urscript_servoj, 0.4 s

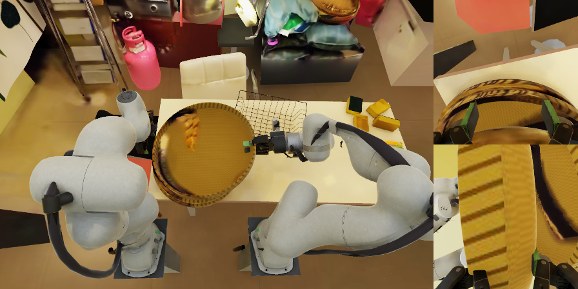R joints 61 -40 -90 -160 38 121 -46, 329 -166 222, 3 98 -20, 1 -21 -98, 53. L joints 27 -16 -31 -158 -15 143 -68, 385 269 151, 0 0 -100, 98 -21 0, 87. Camera -191 -16 1193, 48 -2 -88, -2 -100 2
servoj([1.0697, -0.7001, -1.5774, -2.7847, 0.6588, 2.1091, -0.8102]) # right
rq_move(100) # right
servoj([0.4656, -0.2850, -0.5365, -2.7493, -0.2562, 2.4914, -1.1853]) # left
rq_move(1) # left

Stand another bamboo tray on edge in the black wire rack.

servoj([0.7801, -0.6971, -1.1517, -2.7485, 0.6515, 2.0592, -0.5459]) # right
rq_move(219) # right
servoj([0.4650, -0.2782, -0.5357, -2.7480, -0.2567, 2.4940, -1.1858]) # left
